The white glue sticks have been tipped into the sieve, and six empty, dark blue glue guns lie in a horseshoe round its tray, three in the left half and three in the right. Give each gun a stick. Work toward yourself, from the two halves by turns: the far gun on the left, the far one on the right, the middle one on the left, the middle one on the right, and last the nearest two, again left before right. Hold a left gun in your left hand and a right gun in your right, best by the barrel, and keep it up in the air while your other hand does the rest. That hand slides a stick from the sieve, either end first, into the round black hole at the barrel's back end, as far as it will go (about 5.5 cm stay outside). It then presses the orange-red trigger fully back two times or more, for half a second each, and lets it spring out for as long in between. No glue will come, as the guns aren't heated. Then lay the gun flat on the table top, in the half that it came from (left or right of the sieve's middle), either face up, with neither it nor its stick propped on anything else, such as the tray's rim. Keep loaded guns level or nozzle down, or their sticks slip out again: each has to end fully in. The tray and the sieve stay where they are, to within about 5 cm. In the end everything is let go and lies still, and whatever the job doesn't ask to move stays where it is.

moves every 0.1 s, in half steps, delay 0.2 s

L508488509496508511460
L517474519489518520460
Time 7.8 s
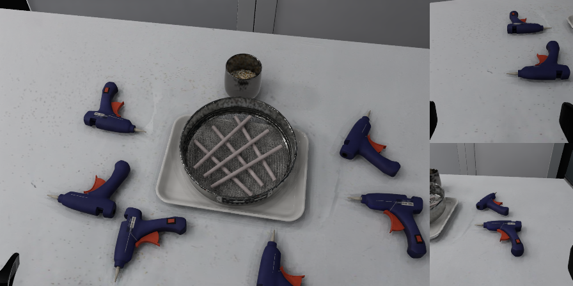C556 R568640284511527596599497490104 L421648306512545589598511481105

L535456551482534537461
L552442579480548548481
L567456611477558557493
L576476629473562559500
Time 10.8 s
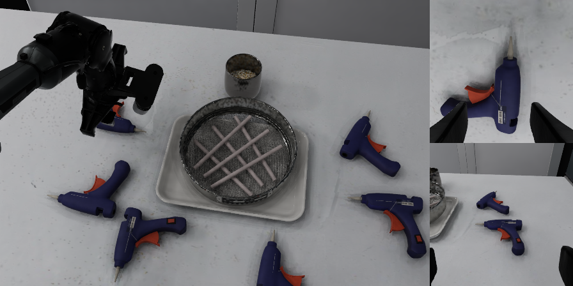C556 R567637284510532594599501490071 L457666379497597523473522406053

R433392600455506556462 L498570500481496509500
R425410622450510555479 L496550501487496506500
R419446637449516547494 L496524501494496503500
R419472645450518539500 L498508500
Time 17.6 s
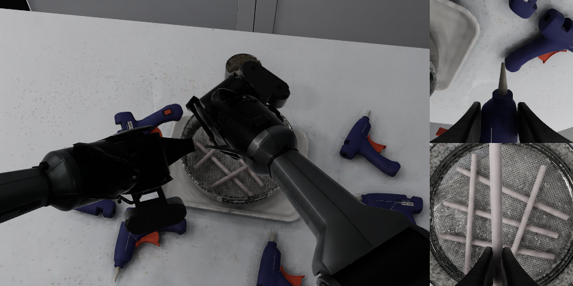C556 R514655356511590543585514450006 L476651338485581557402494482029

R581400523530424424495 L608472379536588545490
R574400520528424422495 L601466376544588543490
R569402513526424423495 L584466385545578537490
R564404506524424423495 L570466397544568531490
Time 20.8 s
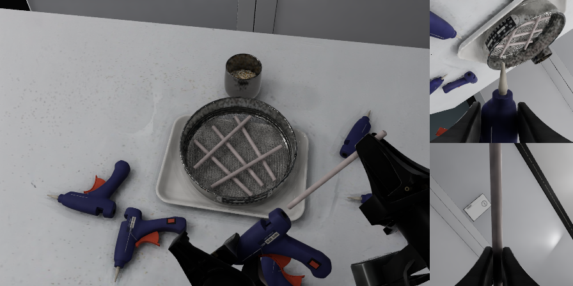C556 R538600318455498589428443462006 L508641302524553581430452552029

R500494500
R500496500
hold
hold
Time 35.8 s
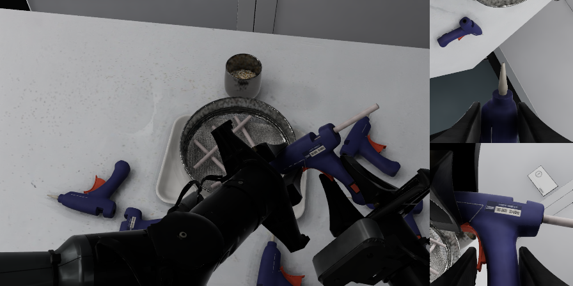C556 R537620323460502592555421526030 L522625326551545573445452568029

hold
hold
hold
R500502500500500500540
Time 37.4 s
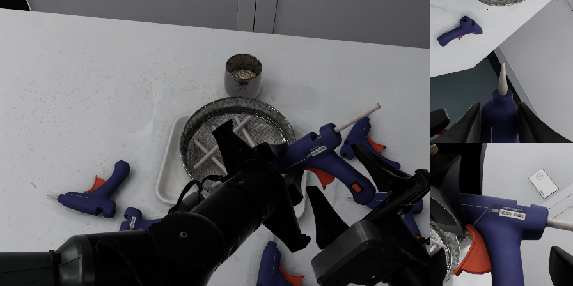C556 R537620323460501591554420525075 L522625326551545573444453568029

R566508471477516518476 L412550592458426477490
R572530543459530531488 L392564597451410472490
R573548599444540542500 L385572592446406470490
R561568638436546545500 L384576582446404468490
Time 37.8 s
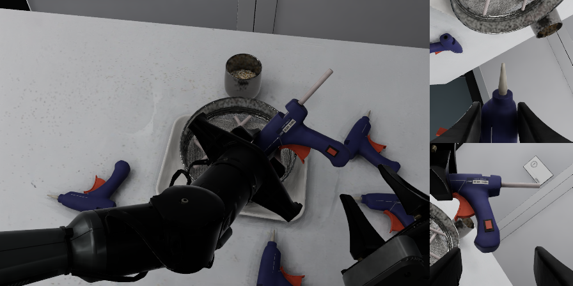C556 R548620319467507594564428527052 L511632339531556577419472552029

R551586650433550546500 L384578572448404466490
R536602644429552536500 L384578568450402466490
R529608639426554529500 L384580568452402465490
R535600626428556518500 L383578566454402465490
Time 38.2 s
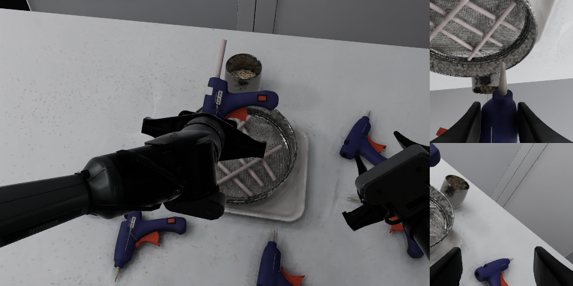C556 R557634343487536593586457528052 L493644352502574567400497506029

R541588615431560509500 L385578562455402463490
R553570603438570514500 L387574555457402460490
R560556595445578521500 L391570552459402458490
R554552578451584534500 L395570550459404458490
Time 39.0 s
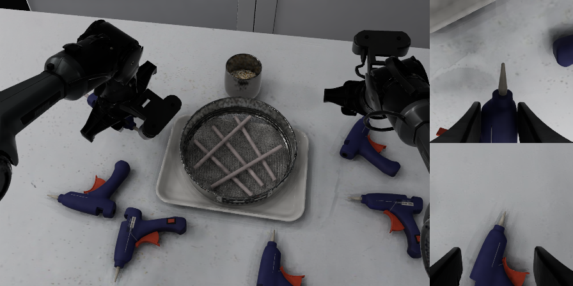C556 R570660378521586546595493470052 L457667373491598518451511413029

R500520500482534527500 L508562501493492495490
R497506494488516516500 L509530505499496496524
R499496494495506507500 L509510505501496496524
R501492494 L506504501501498496520
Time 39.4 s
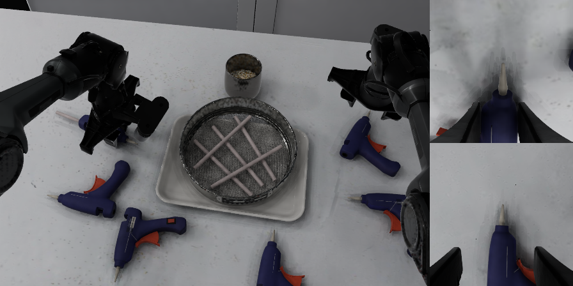C556 R571666379514594532586505449052 L456679374491599510458506409032

R501490494 L506504499
R501490494 L506506499
R501490494 L506506497
R501490496 L505504495
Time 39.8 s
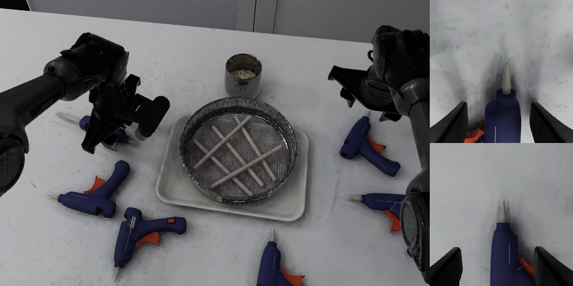C556 R571666379513594532585506448052 L456679375492599512458507410052

R501490496 L501504496
R501492496 L499504496
R502494498 L499504496
hold
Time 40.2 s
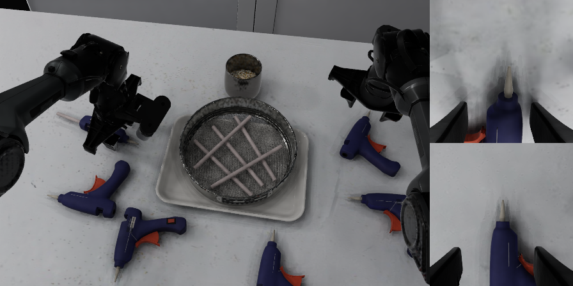C556 R571665379513594532585506448052 L457679374493599511459508409052

hold
hold
hold
hold
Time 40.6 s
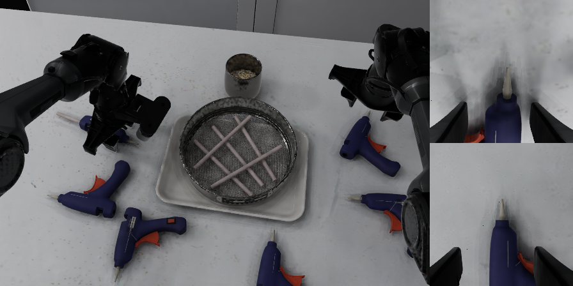C556 R571665378513594531585505448052 L457679374493599511459508409052

R505526503496502499500 L497474496
R509552507489504498500 L497446494
R507578507489504498500 L522416486509480490468
R504596501491504497500 L548394482515462481468
R498582500 L583406476517434471481
R493562505 L606432466514420463500
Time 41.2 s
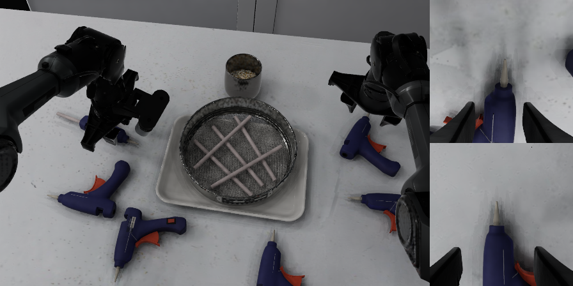C556 R573674379515595526584501446052 L459670373496599514468512406023

R491536508 L617448460511412458500
R491520508 L623448461511412456500
R493514505502498502460 L622454468510412452500
R492512503500498502460 L621462474508414448500
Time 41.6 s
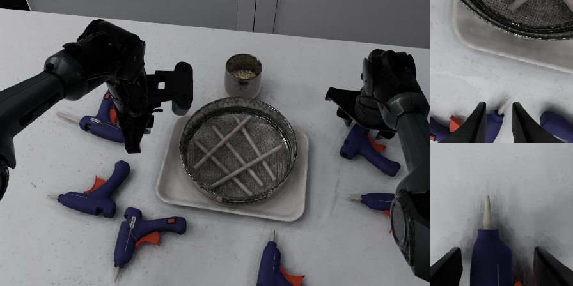C556 R573680379516595526584501446052 L476661367506597522516521403021

R492512503500498502462 L608480480504422451500
R492512503500500502471 L595492484502432453500
R494512503500500502471 L569496489500450464500
R494510503500500502471 L552496493502464473500
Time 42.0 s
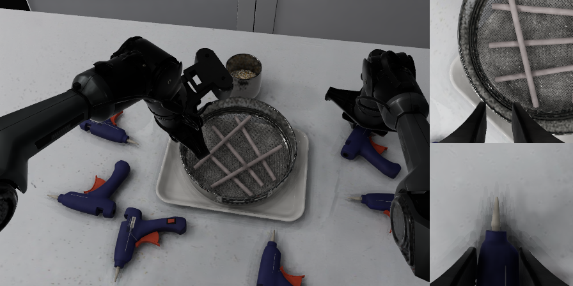C556 R573680379516595526584501446030 L494658363518594530561514422021

R494488503 L530492499502480486500
R496468503 L517490503503490491500
R498428500508498501490 L507492507
R499390496514496498490 L505492507
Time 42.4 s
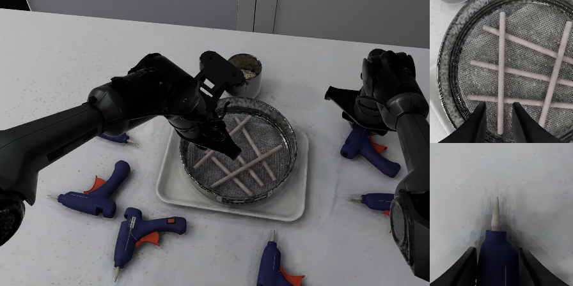C556 R572680379515595527584502446030 L500658361523592533574506433021

R502382498520496497490 L503492508
R504388501524496498490 L503492508
R506426501518498499490 L503494506
R510458500510498498490 L503494504
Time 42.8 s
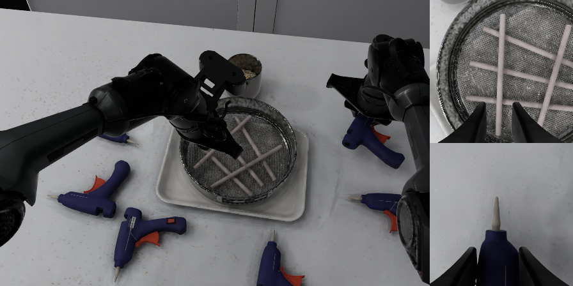C556 R571667379515593533585506447030 L500658361523591533574506433021

R510474498 L503494504
R510476498 L503496504
R510476500 L502496502
R508474501 L502496502
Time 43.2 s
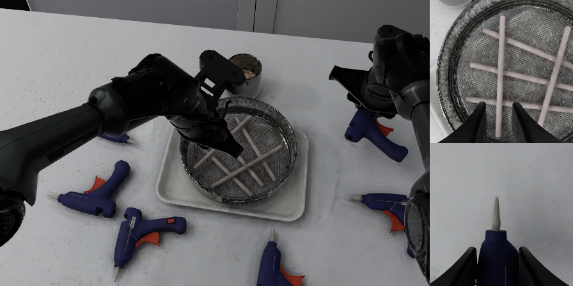C556 R571665379515592536585507448030 L500658362523591534574506433021

R508476501
R504482499
R502492500
hold
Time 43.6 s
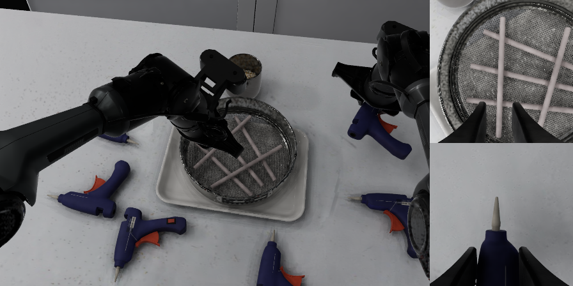C556 R572662379515591538585507448030 L500658362524591534574506433021

hold
hold
L495512497491502508500
L489524492483502517500
L481554485468502528500
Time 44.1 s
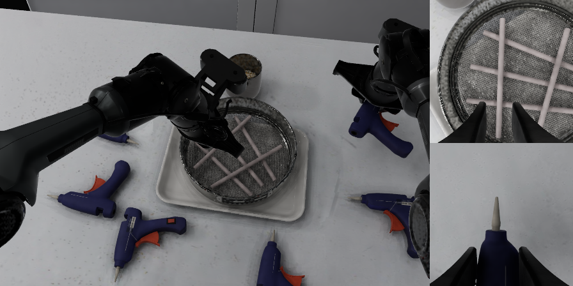C556 R572661379515591538585508448030 L501657362524591534574506433021

L474580480459502535500
L475586482464502530500
L479580483473500523500
L486560488482500513500
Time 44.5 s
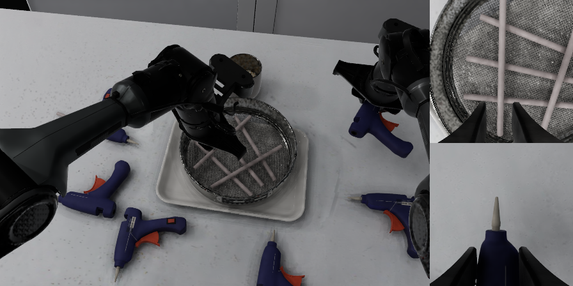C556 R572661379515591538585507448030 L499667362510598520572507431021

L490542491489500508500
L493524493493500505500
L493512493494500503500
L493508493494500503500
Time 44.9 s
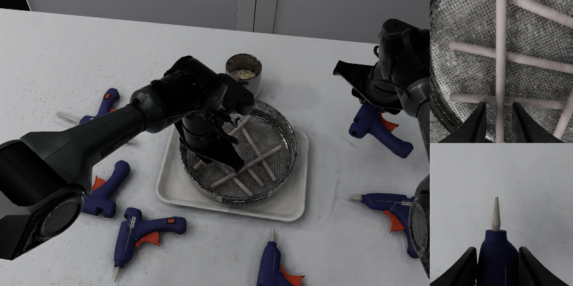C556 R572661379515591538585507448030 L498674361505599514572507431021

L493508493494500503500
L493508493494500503500
L493508493494500503500
L493508493
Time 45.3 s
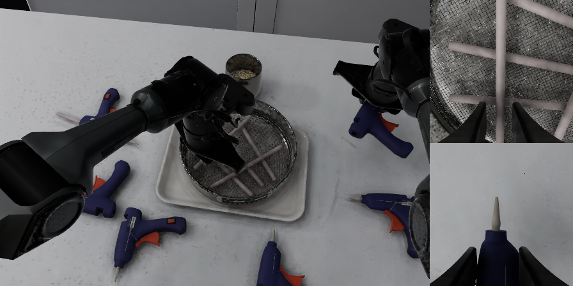C556 R572661379515591538585507448030 L498674361504599514572507431021

L495506495
L495506497
L497506496
L497506496
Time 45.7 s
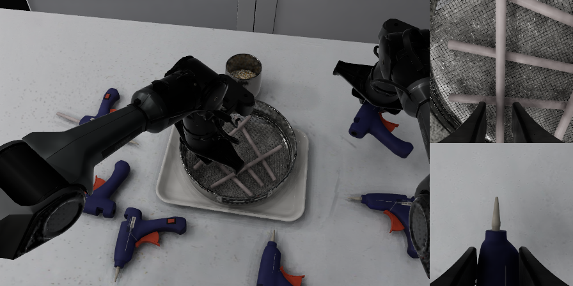C556 R572661379515591538585507448030 L498674361504599514572507431021

L498506498
L498504498
L498504498
L498504498
L498504498
L498504498
L498504498
L498504498
L498504498
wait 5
R478500479498512514490 L498502498500500500480
R455500459495522529490 L498504498500500500480
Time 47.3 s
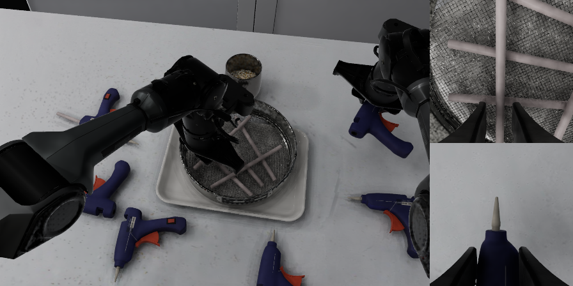C556 R572661379515591538585507448030 L498674361504599513572506431021

R416496421487542555490 L496504501500500500493
R384486398483554572490 L496504503
R364478377477564581490 L496504503
R358474367471568582490 L494504503
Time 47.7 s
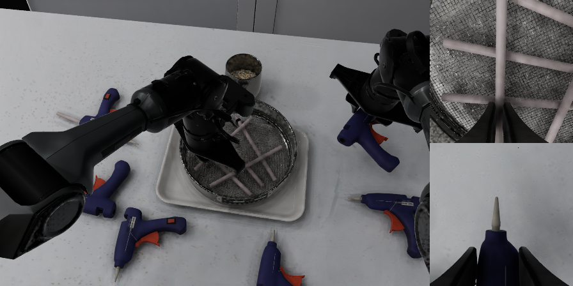C556 R563662369501595531571521433030 L499674360505599512572505431005

R362470363464568577490 L496484503506500497496
R365468360459568572490 L498466502507500495496
R360468365455564568490 L499424504522502486496
R355470370450562567490 L506382509535506476496
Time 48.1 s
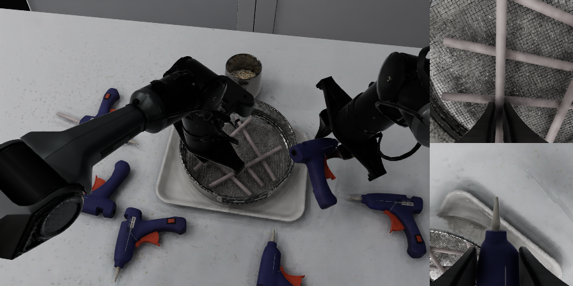C556 R540657347471594519530528409030 L498674359505599512572505431005

R346470378444558566490 L495352533562530486496
R343468382438556567490 L483336558583550500496
R341464386432554568490 L480344562590568519496
R344458388426556569490 L485352555590576530496
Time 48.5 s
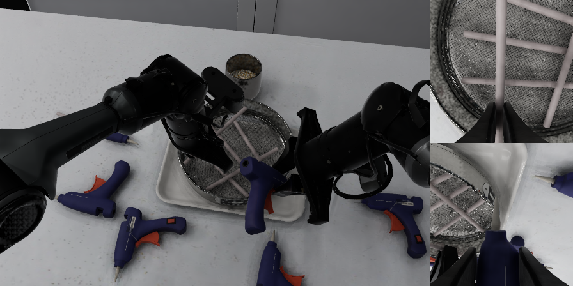C556 R516652328445583509492506401030 L492661360509595531565518426005

R362456401427550561490 L501362540584582533496
R380456412430546554490 L511364531582586533496
R415464437444534540490 L522374521578592530496
R440472453456524530490 L530382509573596526496
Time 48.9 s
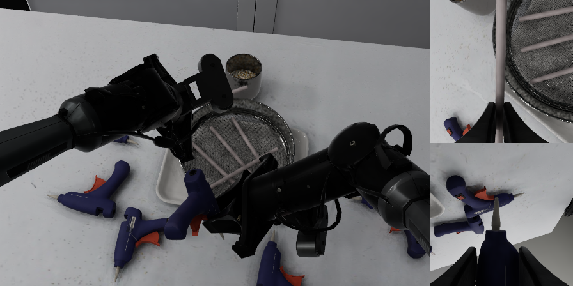C556 R493645312422563501469464412029 L487646366512577562522559422005

R467482473475514518490 L529390501574598520496
R485488482486508511490 L520392499575596514496
R494492487491504508490 L513372490583590509496
R496494488493502505490 L511350482590586507496
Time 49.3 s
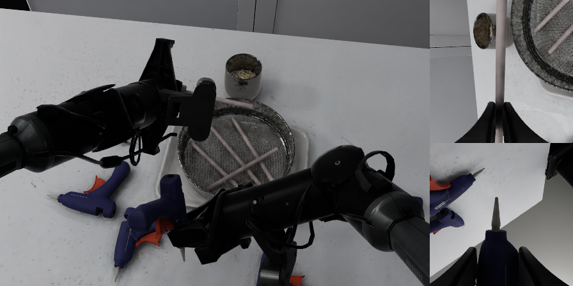C556 R486642308416554500466447422029 L487637366537558572474582448005

R496494488493502505490 L510324464599578510496
R496494488495502505490 L510312448603572509496
R496496490494500503490 L508314424604570517496
R497496492 L507322406603568521496
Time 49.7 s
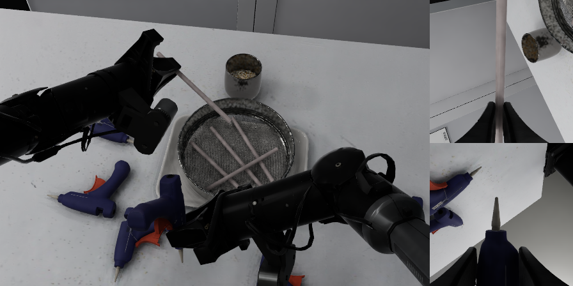C556 R486642308415553500465446423029 L485620364566530569455589504005

R497498494 L503350384598568530496
L499374368596566539496
L497420369583558539496
L496456375571550535496
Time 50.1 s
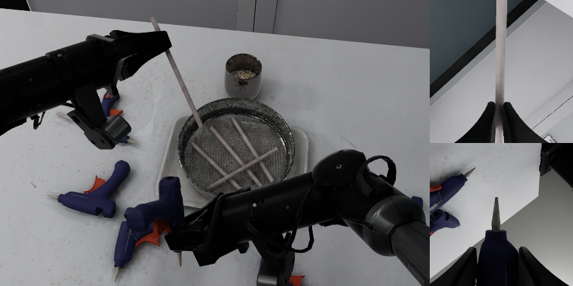C556 R485642307415553499466444424029 L483601351585512552454565561005

L499488409546532521496
L504508437526518510496
L504500465514510502496
L506482477512506496496
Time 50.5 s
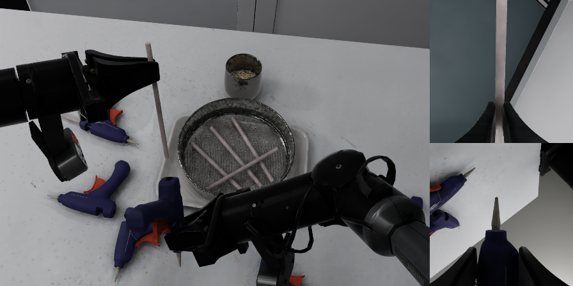C556 R485642307415553499466444424029 L482601337592515537460539583005

L505464483509504492496
L506460485509504492496
L506460485509504492496
L506460485509504492496
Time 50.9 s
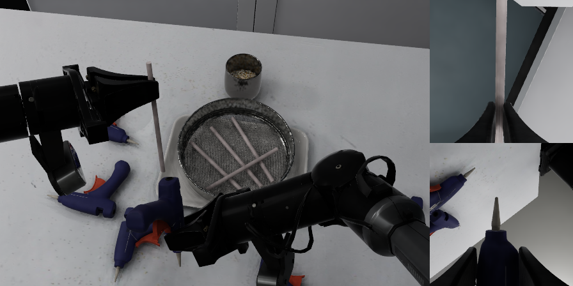C556 R485642307415553499466444424029 L481604336592516537460537584005

L506466487507504493496
L507474491505504495496
L505484495
L502490498
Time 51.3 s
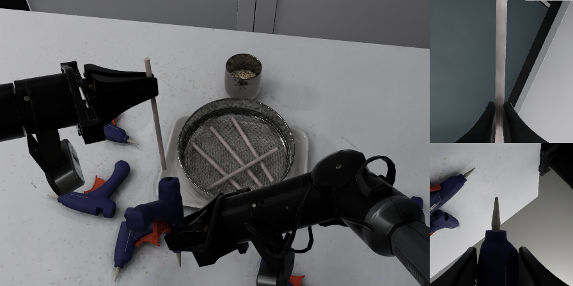C556 R485642307415553499466444424029 L482600335592513536462536585005

L502496500
hold
hold
hold
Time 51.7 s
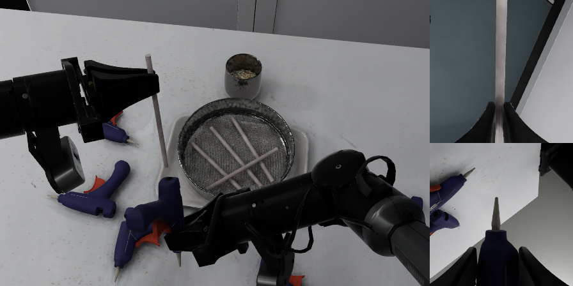C556 R485642307415553499466444424029 L482599334593512535463535586005

hold
L502514498498500502496
L505526495498502502496
L507530491
L504532489
L501528492
L499522496
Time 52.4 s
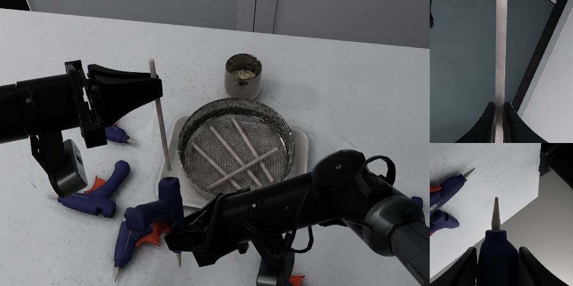C556 R485642307415553499466444424029 L484600333593512534464534587005

L498518498
L498514498
L498514500
L498512500
